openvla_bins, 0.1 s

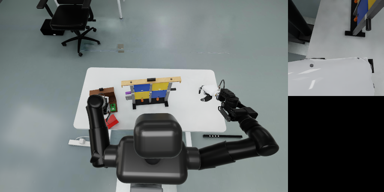R 373 2 1030, -49 42 76, -15 -90 40, 38, tips -54 108 197, -55 181 186, -64 128 153, -84 130 144, -104 131 134. L -304 76 1254, 15 51 85, -15 -84 52, 74, tips 39 105 194, 38 199 187, 56 130 159, 76 134 150, 96 137 141. Camera 1190, -1 -47 -88

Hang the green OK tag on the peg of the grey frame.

128 128 128 128 128 128 109 128 128 128 128 128 128 128 128 128 128 128 128 128 128 128 132 128 129 129 135 124 217 128 128 128 128 128 128 128 128 128 128 128 128 128 128 128
